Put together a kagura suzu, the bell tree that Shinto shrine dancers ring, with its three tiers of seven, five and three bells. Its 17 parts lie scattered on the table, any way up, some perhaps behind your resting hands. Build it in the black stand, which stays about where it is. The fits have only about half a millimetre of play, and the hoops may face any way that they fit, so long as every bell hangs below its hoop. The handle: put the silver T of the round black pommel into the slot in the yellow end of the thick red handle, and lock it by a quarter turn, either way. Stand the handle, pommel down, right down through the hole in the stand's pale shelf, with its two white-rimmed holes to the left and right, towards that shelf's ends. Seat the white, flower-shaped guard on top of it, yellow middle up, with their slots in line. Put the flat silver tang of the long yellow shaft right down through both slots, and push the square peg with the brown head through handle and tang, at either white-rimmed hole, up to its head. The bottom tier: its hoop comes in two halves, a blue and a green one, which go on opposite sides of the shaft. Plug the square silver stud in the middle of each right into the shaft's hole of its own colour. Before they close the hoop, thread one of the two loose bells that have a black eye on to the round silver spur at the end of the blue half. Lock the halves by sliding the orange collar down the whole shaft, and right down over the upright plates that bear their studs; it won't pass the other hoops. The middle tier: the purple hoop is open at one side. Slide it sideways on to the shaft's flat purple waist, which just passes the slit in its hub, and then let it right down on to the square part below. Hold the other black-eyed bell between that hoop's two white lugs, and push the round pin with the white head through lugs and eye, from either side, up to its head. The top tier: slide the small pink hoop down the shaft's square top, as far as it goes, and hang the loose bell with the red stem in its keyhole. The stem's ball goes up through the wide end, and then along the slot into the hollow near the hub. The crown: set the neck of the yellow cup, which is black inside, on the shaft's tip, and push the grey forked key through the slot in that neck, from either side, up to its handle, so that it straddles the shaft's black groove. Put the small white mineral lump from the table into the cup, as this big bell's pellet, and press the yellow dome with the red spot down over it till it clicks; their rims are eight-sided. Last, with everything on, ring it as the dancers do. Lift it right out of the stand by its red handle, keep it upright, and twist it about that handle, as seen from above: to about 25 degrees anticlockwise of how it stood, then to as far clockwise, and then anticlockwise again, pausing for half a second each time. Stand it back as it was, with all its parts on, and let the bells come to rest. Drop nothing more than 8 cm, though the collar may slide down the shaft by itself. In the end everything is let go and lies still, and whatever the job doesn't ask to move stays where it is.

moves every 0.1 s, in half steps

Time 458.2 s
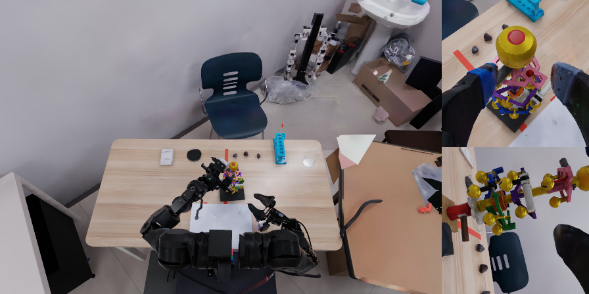C558 R527776351419493558520404517080e568742283 L505741369559549565572504431045e434735306

R520530486484500489500 L487538454502498496500
R516534484483498487500 L492532463502500496500
R520546479479498480500 L495528468
R516534484485498486500 L496526474
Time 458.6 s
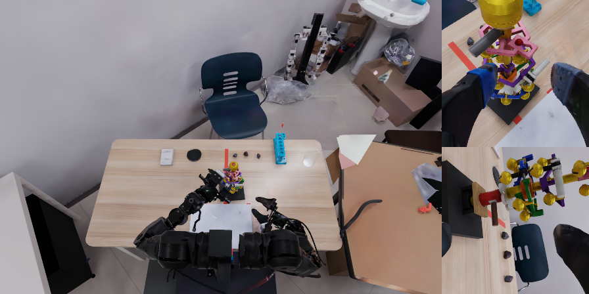C558 R530782349419506559513405527080e569741281 L503747363560546566573503432045e430736297

R507512491495498496500 L498514485500500500500
L494528483505498497500
L491552470504498495500
L489576469500498496500
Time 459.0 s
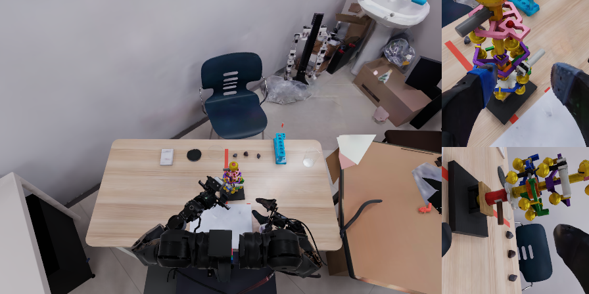C558 R530784348419509558511405530080e569740280 L503751359561541568574504432045e428736291

L487582482502498496500
Re492504495 L490586487502498496500
Re491506493 L494558490
R503496505 L496556500499500498500
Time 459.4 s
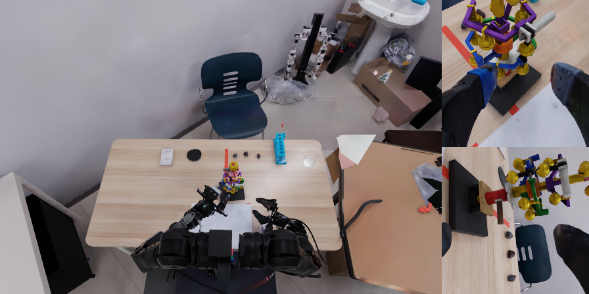C558 R531784348419509558510405529080e569741280 L500765357561537571575503434045e429737285

L497562514505500497500
R498502497 L492574514502498499500e528522497
L495550508e521516497
L496526505
